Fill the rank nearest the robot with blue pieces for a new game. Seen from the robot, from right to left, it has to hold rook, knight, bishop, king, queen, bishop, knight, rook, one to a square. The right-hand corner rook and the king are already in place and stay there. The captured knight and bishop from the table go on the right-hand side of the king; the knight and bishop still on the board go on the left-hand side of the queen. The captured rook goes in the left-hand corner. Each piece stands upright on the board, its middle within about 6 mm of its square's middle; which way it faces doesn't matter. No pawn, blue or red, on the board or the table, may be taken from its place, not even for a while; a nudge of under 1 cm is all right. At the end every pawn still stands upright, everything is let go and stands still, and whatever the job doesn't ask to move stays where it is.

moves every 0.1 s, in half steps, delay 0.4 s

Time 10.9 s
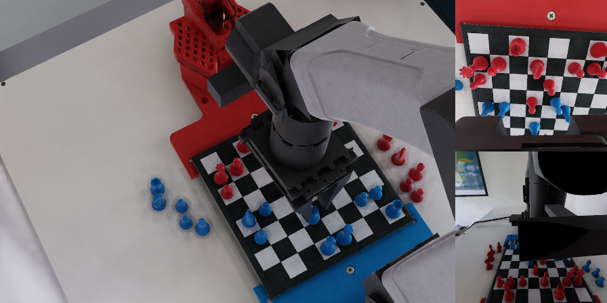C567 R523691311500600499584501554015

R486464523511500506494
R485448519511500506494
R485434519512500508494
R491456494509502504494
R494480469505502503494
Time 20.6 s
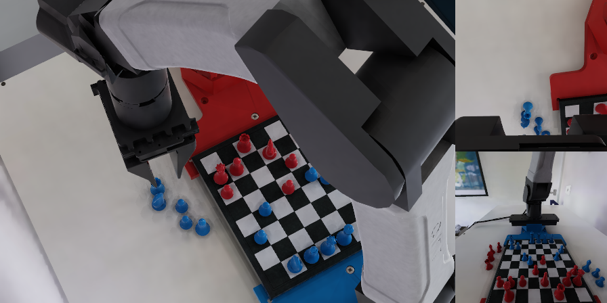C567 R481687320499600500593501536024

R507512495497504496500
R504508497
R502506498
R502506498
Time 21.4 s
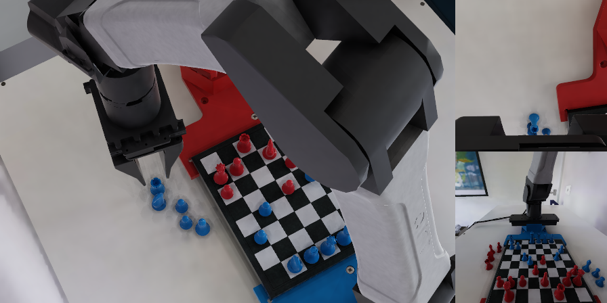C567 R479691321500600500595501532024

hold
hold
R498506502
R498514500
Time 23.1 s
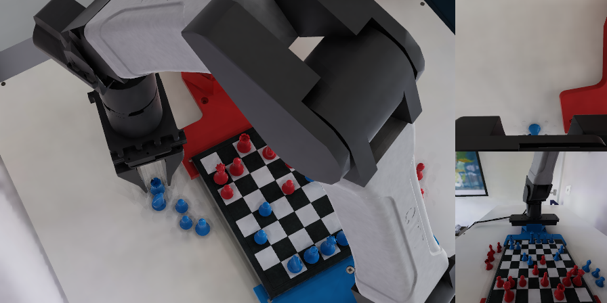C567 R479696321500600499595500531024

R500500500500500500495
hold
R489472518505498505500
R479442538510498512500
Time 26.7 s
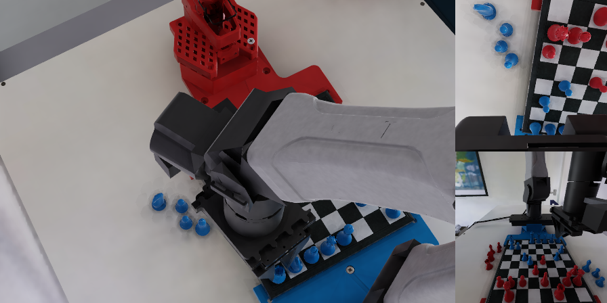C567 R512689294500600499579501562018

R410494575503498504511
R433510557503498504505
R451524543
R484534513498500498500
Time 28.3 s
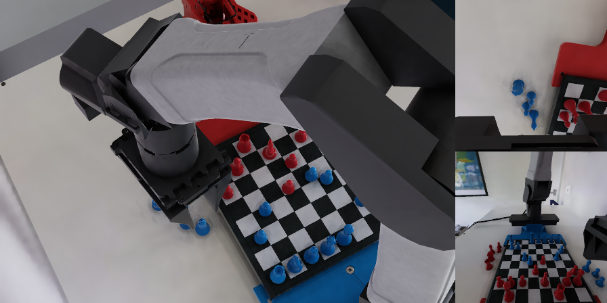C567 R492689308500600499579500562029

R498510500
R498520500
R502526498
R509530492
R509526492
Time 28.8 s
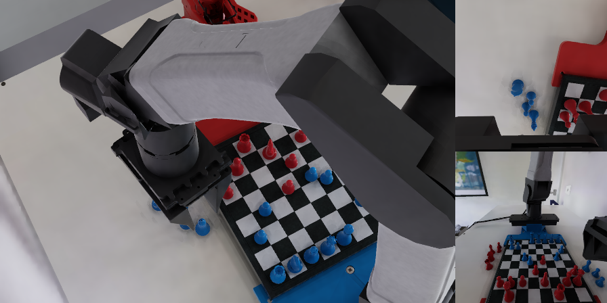C567 R492689308501600499579500561029

R509520492
R507510493
R505506495
R505504495
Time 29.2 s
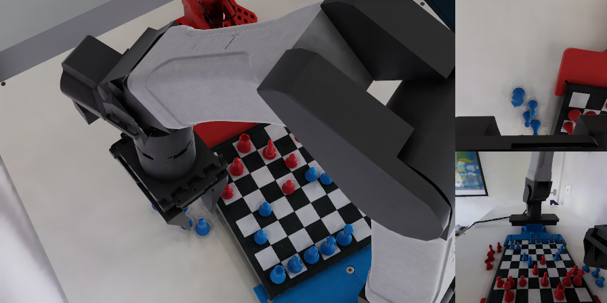C567 R491693309499600500579501561029

R505504495
R505502495
R505502495
R503502495
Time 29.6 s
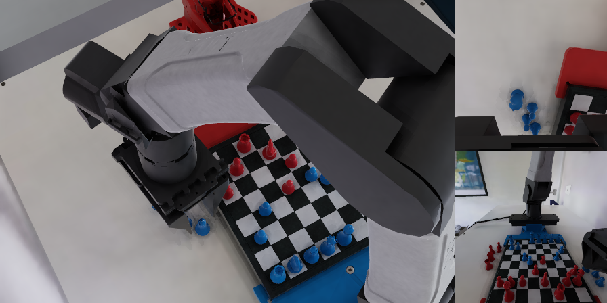C567 R491695309500600499579501561029

R504502497
hold
hold
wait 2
R500500500500498500471
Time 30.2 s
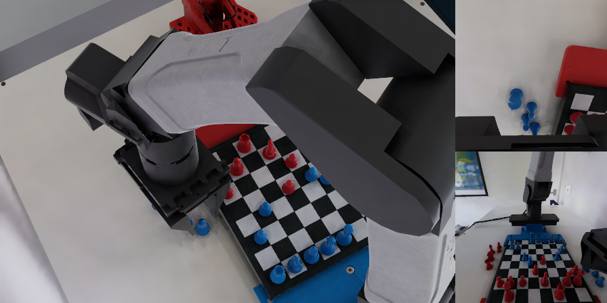C567 R492695309501600499579500561029

R500500500500498500471
R500500500500498500485
R500500500500500500495
R500500500500500500494
R500500500500500500494
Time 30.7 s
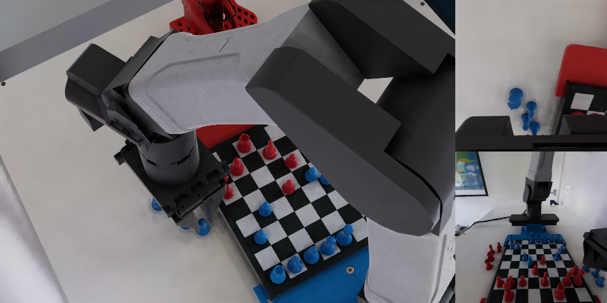C567 R492695308501600499579500561011

R503486504503500504494
R507470507503500506495
R508430509505504507495
R504392513508508511494
R514380522511526514494
R520384531513546518494
R566426516510578512494
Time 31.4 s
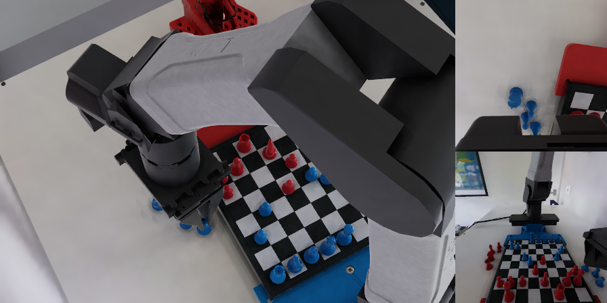C567 R493694308501600498579500561006

R604466501505600505495
R630492491500620502494
R636500490500630500494
R621496496504626501495
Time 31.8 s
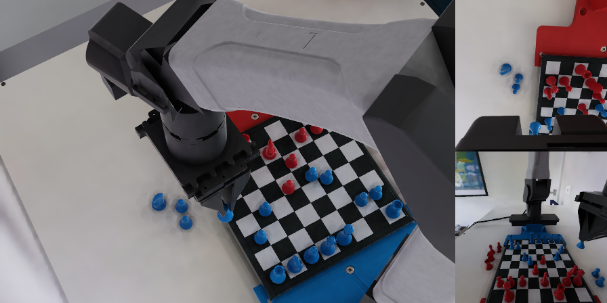C567 R500678308500600499586501550006

R610496500506616501495
R582510505506586501494
R562524507508560501494
R535548502502532500494
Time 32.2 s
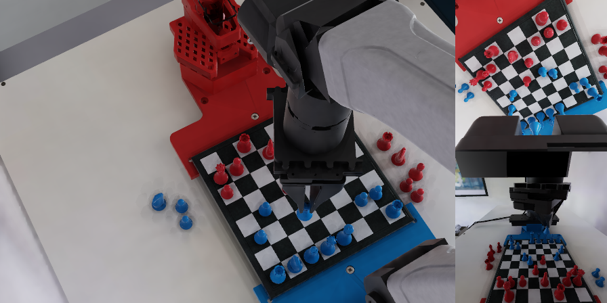C567 R522677307500600499599500489006

R518564497496516501495
R506556491494506499495
R504540489494504501494
R501520496
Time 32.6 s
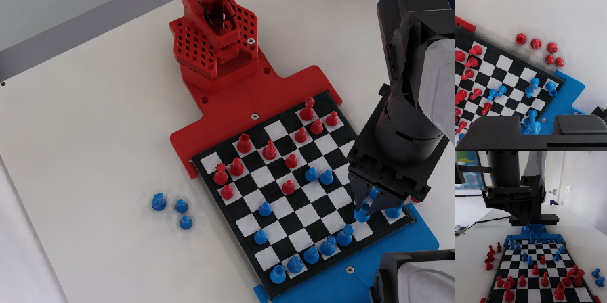C567 R536680308499600502583501445006

R498514500
R498506500
hold
hold
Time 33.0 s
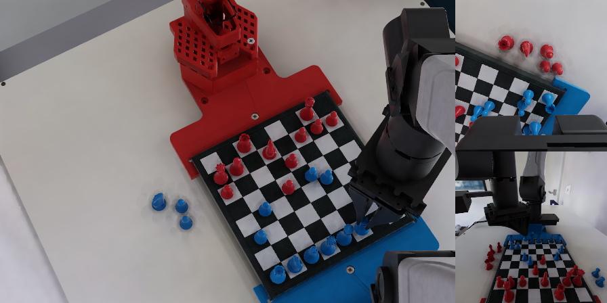C567 R537689307499600499581500442006

hold
hold
R500500502502504500524
R500500502502504500524
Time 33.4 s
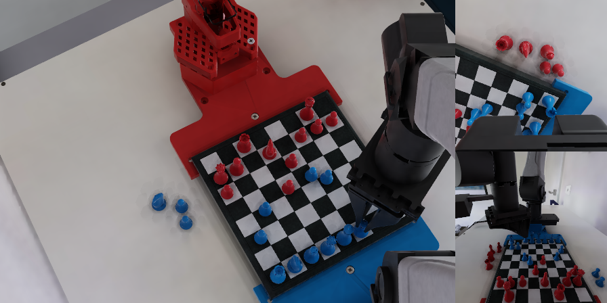C567 R537690306500600499581500442006

R501482516508502499521
R501464530514502499500
R497436527514500499500
R494416523512500500500
R465426523513496502500
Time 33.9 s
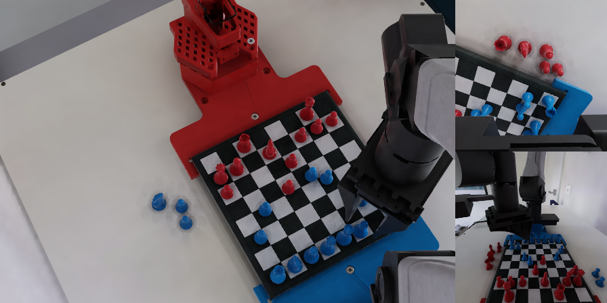C567 R537691306500600499580500440031

R438446519513492502500
R393470515507490503500
R362484513503492504500
R337488521501494504500
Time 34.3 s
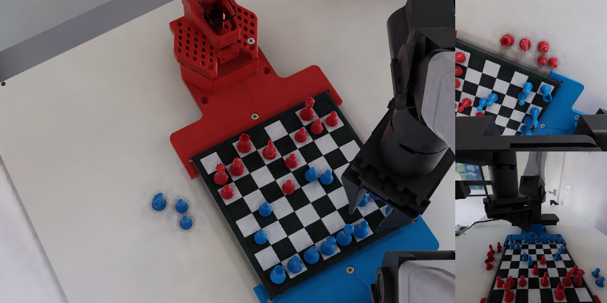C567 R536682306499600500580501440030

R326488529503498504500
R325484544503498504495
R328486551503496504495
R353492555505496503500
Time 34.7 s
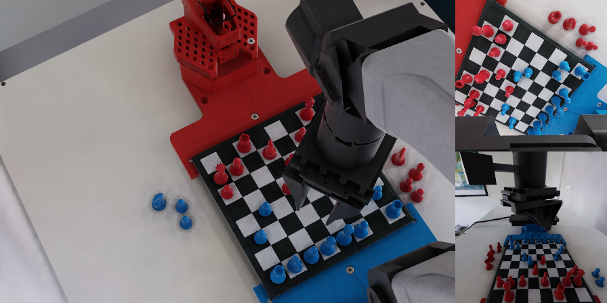C567 R519679306499600501588501453030

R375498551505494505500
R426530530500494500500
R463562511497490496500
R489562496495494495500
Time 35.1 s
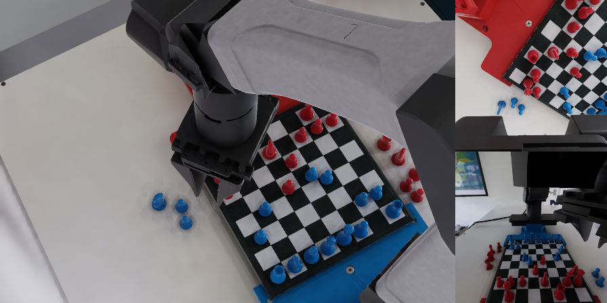C567 R492679312500600500592500460023

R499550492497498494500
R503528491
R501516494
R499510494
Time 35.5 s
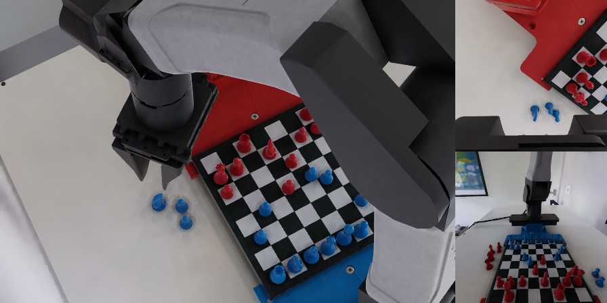C567 R480685317499600501592502462024

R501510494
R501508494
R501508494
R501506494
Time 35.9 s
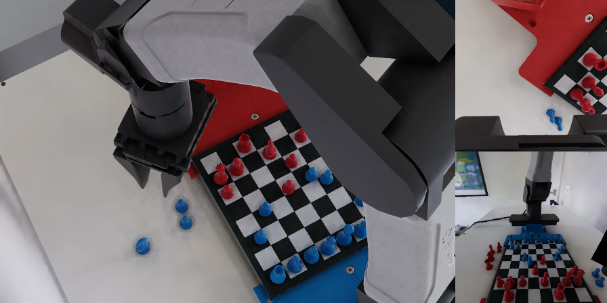C567 R480689317500600500592501462024

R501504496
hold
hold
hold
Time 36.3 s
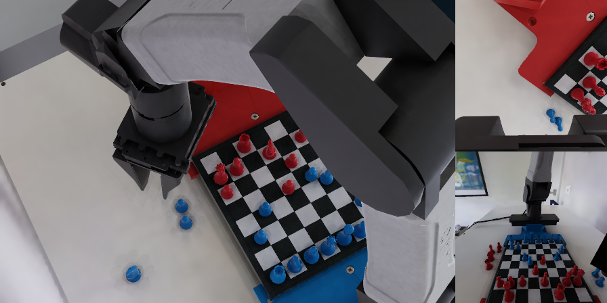C567 R480689316500600500593500462024

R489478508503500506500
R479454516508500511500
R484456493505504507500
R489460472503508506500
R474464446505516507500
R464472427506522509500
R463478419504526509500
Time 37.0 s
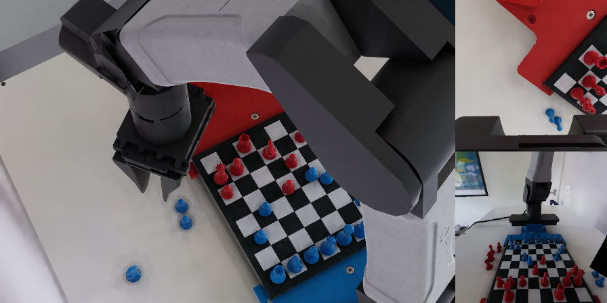C567 R480689316501600499593499463024

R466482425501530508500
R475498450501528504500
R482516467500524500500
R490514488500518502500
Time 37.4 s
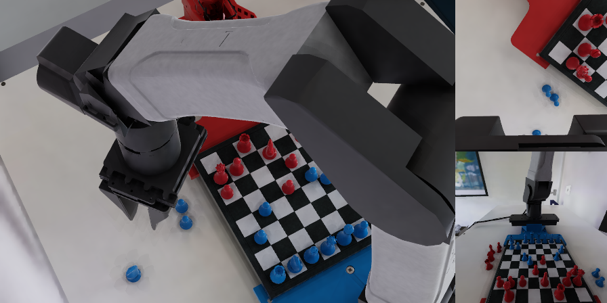C567 R477687305501600500592499460024

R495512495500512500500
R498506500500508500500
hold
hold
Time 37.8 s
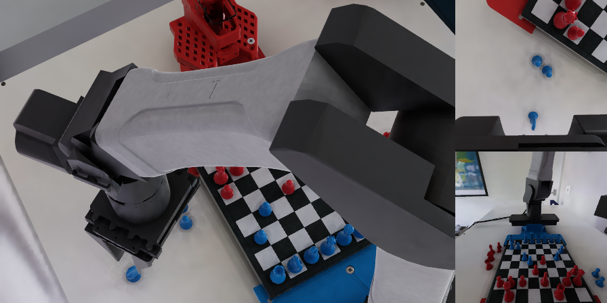C567 R474689295501600500587499451024

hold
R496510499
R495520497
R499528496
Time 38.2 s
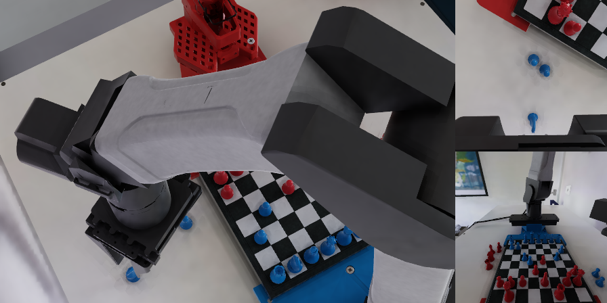C567 R474690295502600500585498448024

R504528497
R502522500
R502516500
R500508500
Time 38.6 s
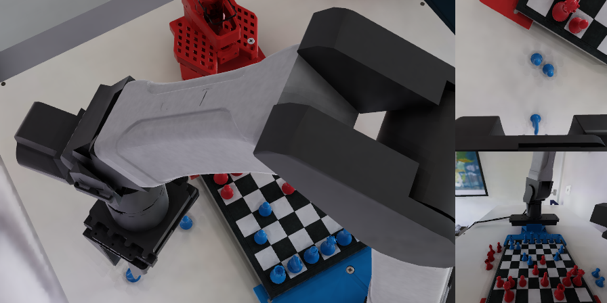C567 R473692295500600500585500447024

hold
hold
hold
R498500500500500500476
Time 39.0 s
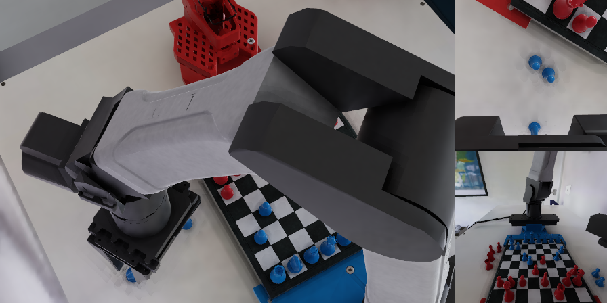C567 R473696295501600500585499447024

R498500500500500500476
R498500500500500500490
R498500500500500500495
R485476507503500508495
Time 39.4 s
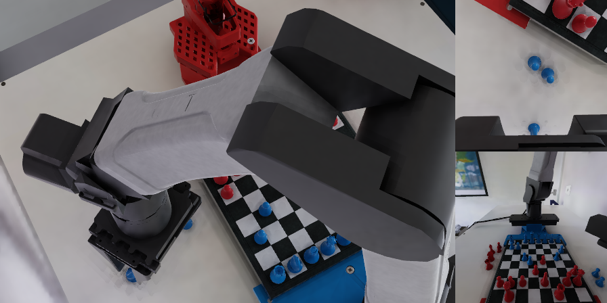C567 R474696295501600500585499447018

R470452512504500513496
R479418516504498513495
R485386519504496513496
R507370525507488517496
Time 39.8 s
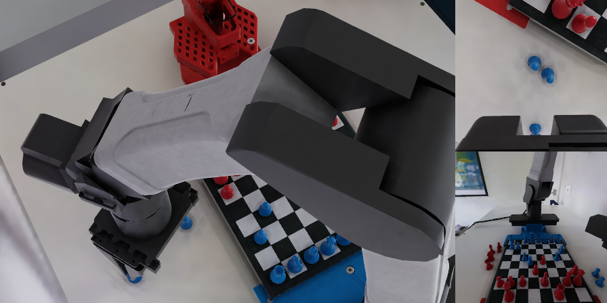C567 R474696295501600500585499447005

R526372530509480517496
R579416532506466511496
R617458530503454506496
R649486528502442502496
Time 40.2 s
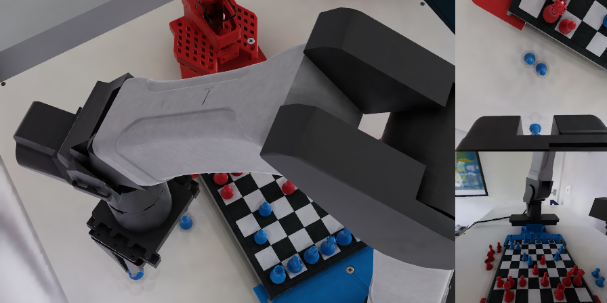C567 R475688294502600499585498448005

R665498523502432498496
R663494527504424501496
R662492530505418503496
R663494527504416501496
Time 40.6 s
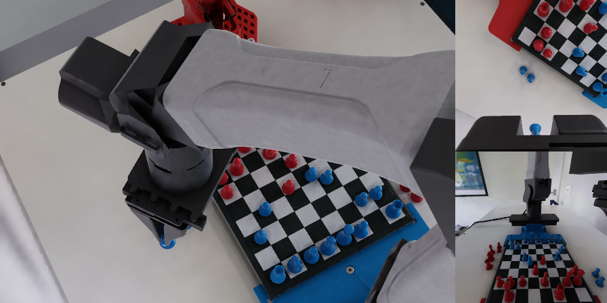C567 R488676299499600501591502458005

R663496525504414499496
R646512522500418500496
R630526521498422498496
R596552513498434498496
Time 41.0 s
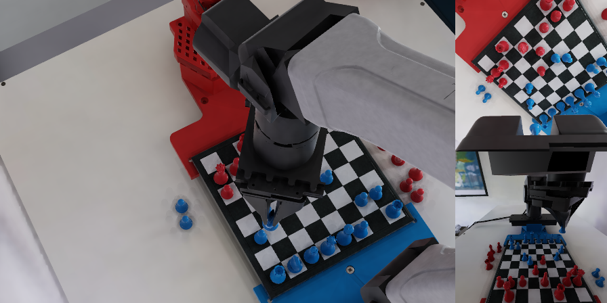C567 R514676304499600500599501483005

R567570508498448500496
R540562495496464499496
R523546490496478499496
R509526494498488500496
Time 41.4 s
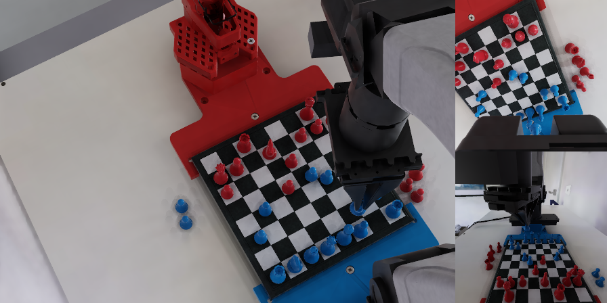C567 R536680309499600500599501513005

R504516497500494500496
R502508498
R502504498
hold
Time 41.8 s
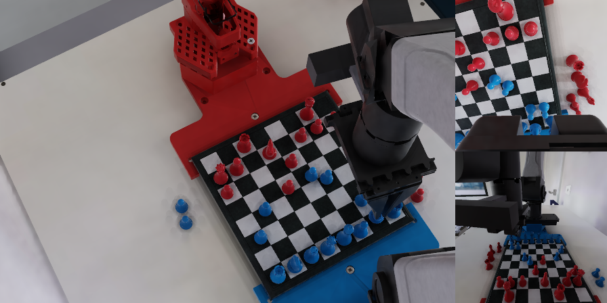C567 R541690309499600499596501529005

hold
hold
hold
hold
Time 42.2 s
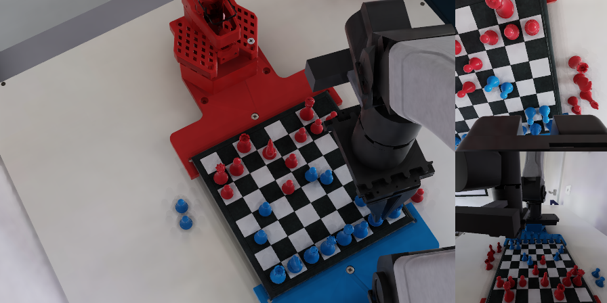C567 R541691309499600499595501530005

hold
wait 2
R500498502502500500514
R500498502502500500511
R499482516508500501510
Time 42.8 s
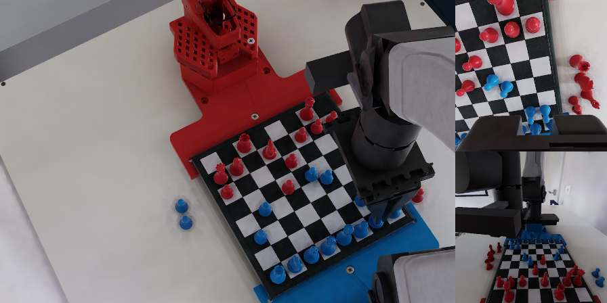C567 R541692309499600498595501531005

R497464531514500501500
R492432534513500502500
R488404537509500503500
R480398548506502501500
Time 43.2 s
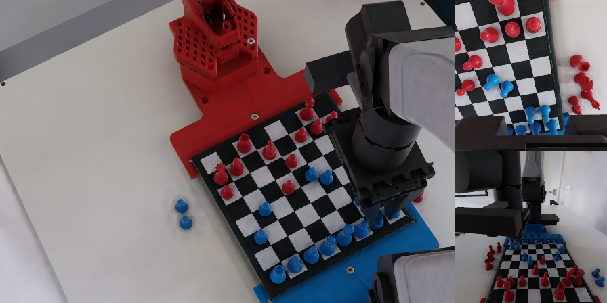C567 R541691309499600499595501531016

R475404553504500501500
R478434545502502502526
R483462531500504502526
R490492510496504501513
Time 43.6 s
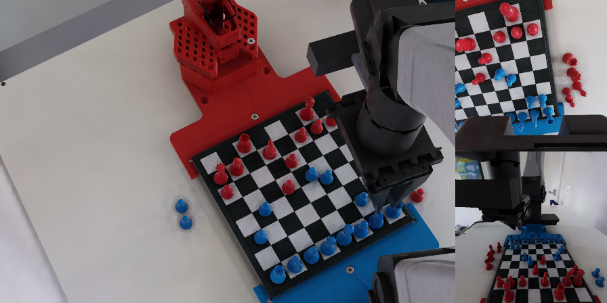C567 R541681311499600499595501531015

R491508496494502499500
R493506495
R493506495
R495506495
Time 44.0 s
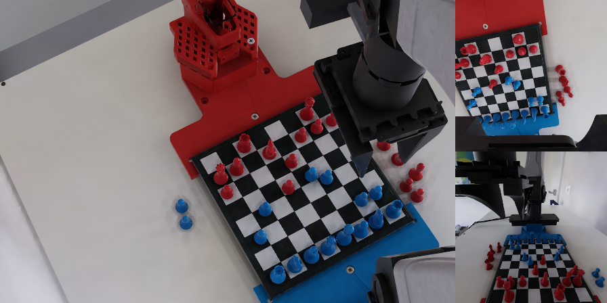C567 R539672317499600502595500532042

R495506495
R495504495
R495504495
R497504496
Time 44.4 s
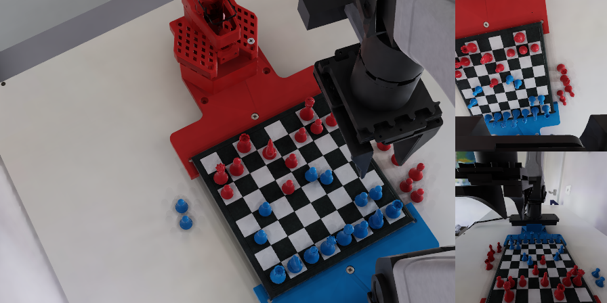C567 R538672316499600501595501532039

hold
hold
hold
hold
hold
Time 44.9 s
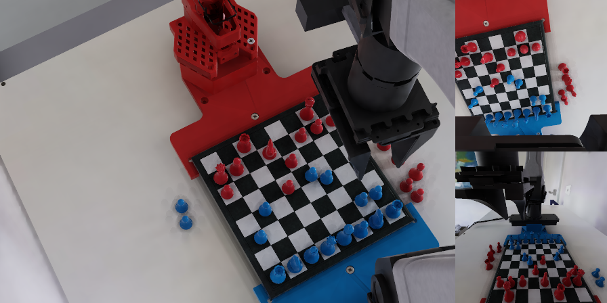C567 R538673316499600499595501532039

hold
hold
hold
hold
